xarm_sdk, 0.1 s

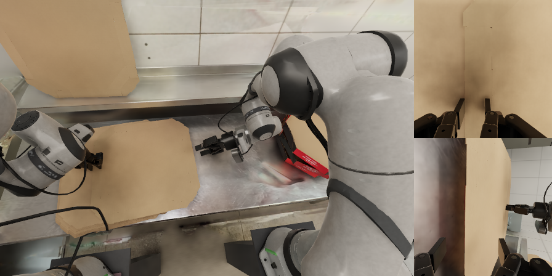R 411 -75 66, -10 93 -36, -5 35 93, 71. L 391 360 54, 0 -6 -100, 10 -99 6, 30. Camera 71 -8 833, 46 -12 -88, -13 -99 7
right.set_servo_cartesian([411.5, -74.8, 66.0, 111.0, 0.6, -173.9])
right.set_gripper_position(679)
left.set_servo_cartesian([390.6, 360.1, 53.6, 176.7, 0.1, 5.8])
left.set_gripper_position(290)

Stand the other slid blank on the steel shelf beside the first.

right.set_servo_cartesian([413.4, -75.0, 62.6, 112.2, -0.2, -174.3])
right.set_gripper_position(675)
left.set_servo_cartesian([386.0, 356.1, 54.7, 176.6, 0.2, 6.2])
left.set_gripper_position(286)
